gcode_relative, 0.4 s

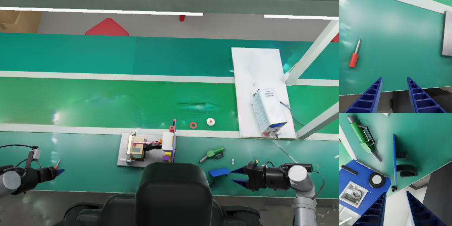R 224 -314 115, 19 70 -68, -87 -20 -45, 35. L 222 479 137, 42 -27 -87, 8 -94 33, 44. Camera 30 -11 1227, 41 0 -91, 3 -100 1

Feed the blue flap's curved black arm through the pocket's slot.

T1 G91 G1 X0.0 Y0.0 Z0.0 A0.0 B0.0 C0.0 S34.3
T2 G91 G1 X-4.6 Y30.1 Z-21.4 A6.7 B-0.1 C-5.5 S44.4
